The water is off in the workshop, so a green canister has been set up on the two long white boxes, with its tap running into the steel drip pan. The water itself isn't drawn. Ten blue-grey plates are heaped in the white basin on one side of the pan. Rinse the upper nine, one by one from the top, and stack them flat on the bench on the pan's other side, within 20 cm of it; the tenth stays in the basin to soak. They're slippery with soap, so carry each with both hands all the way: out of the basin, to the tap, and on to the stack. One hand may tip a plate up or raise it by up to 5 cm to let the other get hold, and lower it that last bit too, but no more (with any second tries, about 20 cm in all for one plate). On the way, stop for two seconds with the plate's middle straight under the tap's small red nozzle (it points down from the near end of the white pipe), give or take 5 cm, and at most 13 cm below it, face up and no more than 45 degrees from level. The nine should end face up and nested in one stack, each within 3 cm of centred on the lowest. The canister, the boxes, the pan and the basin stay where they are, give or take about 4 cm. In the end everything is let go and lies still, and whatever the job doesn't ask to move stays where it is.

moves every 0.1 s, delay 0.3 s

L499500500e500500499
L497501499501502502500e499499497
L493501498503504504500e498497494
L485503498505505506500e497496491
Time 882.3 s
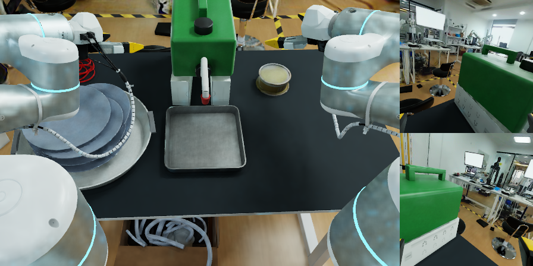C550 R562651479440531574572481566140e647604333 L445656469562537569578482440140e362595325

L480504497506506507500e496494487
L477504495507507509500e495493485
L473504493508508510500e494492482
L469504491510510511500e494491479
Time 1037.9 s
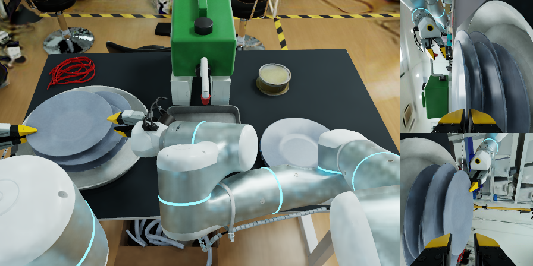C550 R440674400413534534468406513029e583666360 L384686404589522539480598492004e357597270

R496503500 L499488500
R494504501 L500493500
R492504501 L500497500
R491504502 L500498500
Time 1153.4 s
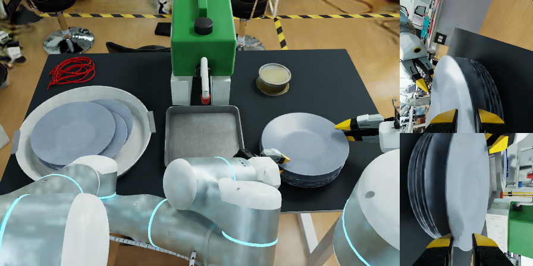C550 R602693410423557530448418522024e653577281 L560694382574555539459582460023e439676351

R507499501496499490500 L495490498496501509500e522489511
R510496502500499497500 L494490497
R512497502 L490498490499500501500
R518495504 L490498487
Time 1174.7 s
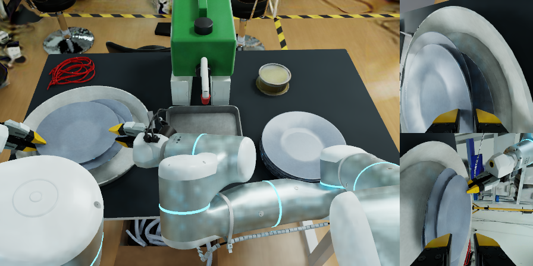C550 R440683398412534533468406513029e584672353 L385698399560576523430564468016e360571276

L492491503504498493488
L491491504504498495489
R499501500 L492490504504499494490
L493491503504499494491
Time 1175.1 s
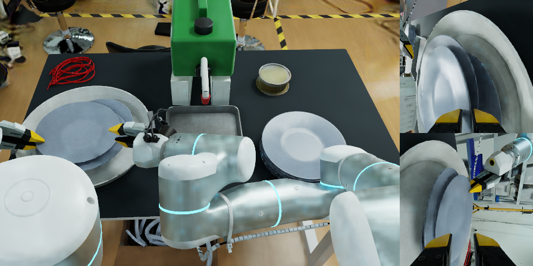C550 R440683398412534533468406513029e584672353 L386695399569567528439574472011e359577271

R499501500 L492491503504499494492
L493491504504499494492
R498501500 L493492504504498494493
R498501499 L493491503504498494494
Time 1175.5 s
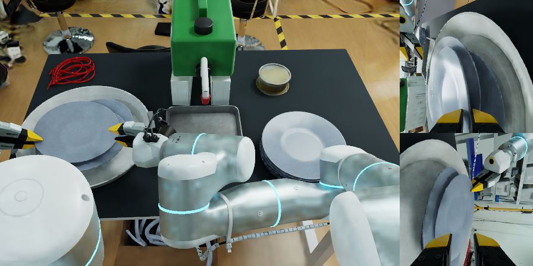C550 R440683398412534534468406513029e584672353 L386693400575559530446581475008e359581268

R499502499 L493491502504499494494
R499502499 L493491503504499494495
R499502500 L493492503504499494496
R499502500 L493493503506499490496
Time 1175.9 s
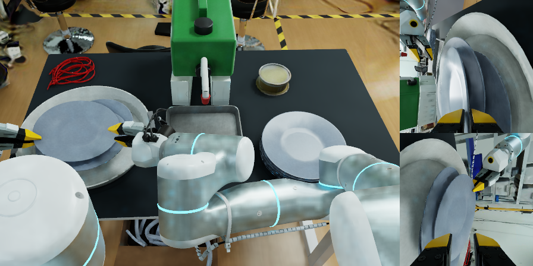C550 R439683398412534534469406513029e584672353 L386691400580550533455586478005e359586267

R498502499 L492494503508498486497
R498502499 L491498503507498486498
R498503499 L490497503506498487498
R499503500 L489496504504498494498
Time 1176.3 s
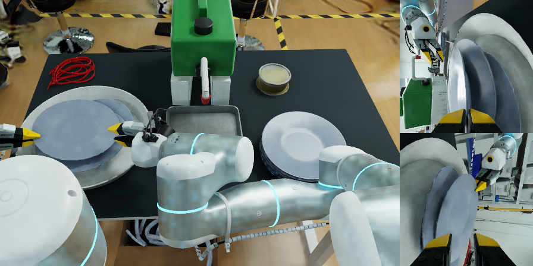C550 R439683398412534534469406513029e584672353 L387689400586537535466593484003e358592265

R499502499 L491496505
L494494504
L495494504
R500502499 L495494503
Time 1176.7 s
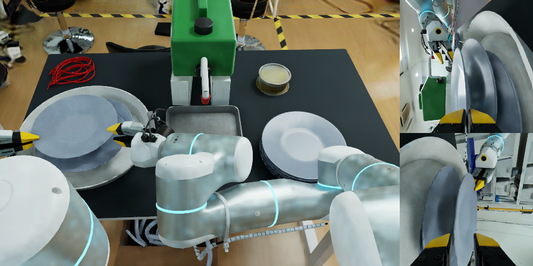C550 R438684399412534534469406513029e583672353 L386690400590523538480597489003e358602265

R500502499 L495494503
L495494503
L495495503
L495495503
L496496503
L496496502
L496496502
L497497501
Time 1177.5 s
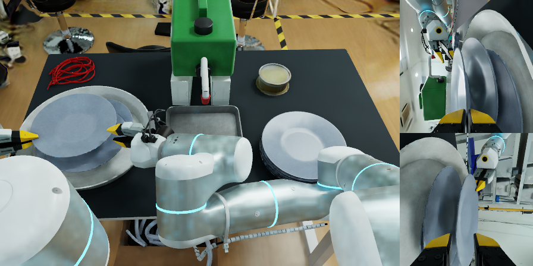C550 R438684398412534533468406513029e583672353 L385689400589523539480597489003e358602265

L498498501
L498498501
L498498501
L498499501
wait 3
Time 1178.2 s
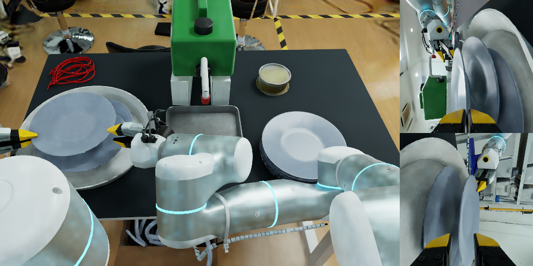C550 R438684398412534533468406513029e583672353 L385688401589523539480597490003e358602265

hold
R499502504
R498504508502500499500
R499504508
R496502506
R493501504
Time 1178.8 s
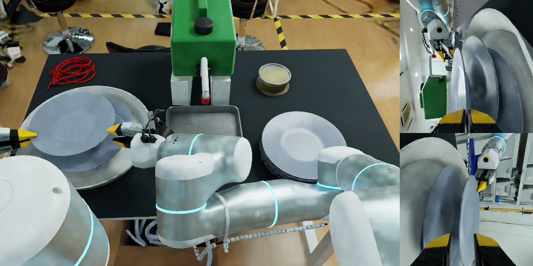C550 R438685399412534533468406513029e583672353 L384688401589523539479597490003e358602265

R492501504
R493502504
R494502504
R495501503
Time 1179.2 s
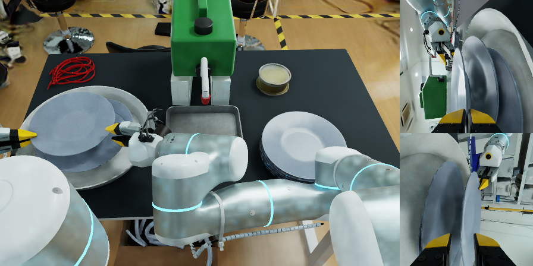C550 R436686401412534534468406512029e581673353 L384688401589523539479597490003e358602265

R495501503
R495501503
R496501503
R496501502
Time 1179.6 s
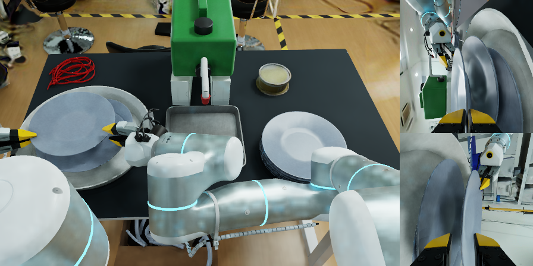C550 R434687402412534534468406512029e579673353 L384688401589523539479597490003e358602265

R496501502
R496501503
R496501503
R496500503
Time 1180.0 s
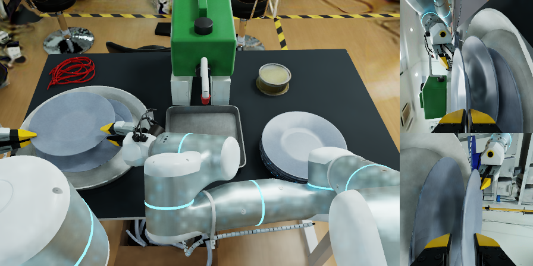C550 R432688402412534534468406512029e577674353 L384688401589523539479597490003e358602265

R496500503
R496501503
R496501503
R497500502
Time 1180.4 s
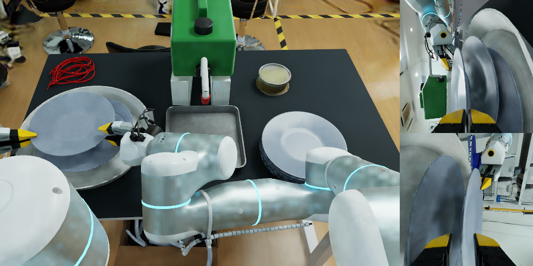C550 R431688403412534534468406512029e576674353 L384688401589523539479597490003e358602265

hold
hold
hold
hold
